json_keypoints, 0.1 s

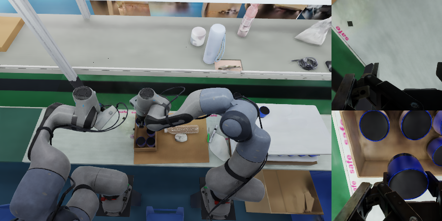R 383 174 151, 1 20 -98, -100 -4 -2, 60. L 321 403 283, 10 18 -98, -87 49 0, 88. Camera -101 7 1218, 47 1 -88, 3 -100 1
{"right": {"points": [381.7, 150.9, 268.4, 423.0, 175.8, 151.6, 343.5, 173.0, 149.9]}, "left": {"points": [309.1, 381.5, 400.3, 273.8, 429.6, 283.0, 367.8, 376.4, 282.6]}}

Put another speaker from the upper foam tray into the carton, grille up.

{"right": {"points": [384.6, 152.7, 253.9, 402.7, 178.2, 136.3, 363.0, 176.2, 136.5]}, "left": {"points": [309.3, 381.4, 400.2, 274.0, 429.5, 283.0, 367.6, 376.6, 282.5]}}
